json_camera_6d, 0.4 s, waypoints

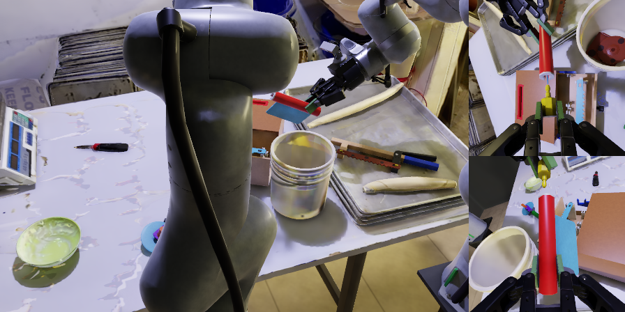R 202 -138 1327, -80 59 3, -25 -38 89, 27. L 49 -179 1266, 44 46 77, -12 88 -45, 22. Camera 966, -1 -77 -64
{"right": {"position": [0.202, -0.138, 1.327], "rotation": [-0.540, -0.711, -0.450, -0.245, -0.379, 0.892], "gripper": 0.027}, "left": {"position": [0.049, -0.179, 1.266], "rotation": [0.890, -0.109, -0.442, -0.118, 0.884, -0.453], "gripper": 0.022}}

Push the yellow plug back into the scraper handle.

{"right": {"position": [0.201, -0.138, 1.327], "rotation": [-0.543, -0.714, -0.443, -0.243, -0.371, 0.896], "gripper": 0.000}, "left": {"position": [0.051, -0.181, 1.267], "rotation": [0.890, -0.107, -0.442, -0.118, 0.885, -0.451], "gripper": 0.000}}
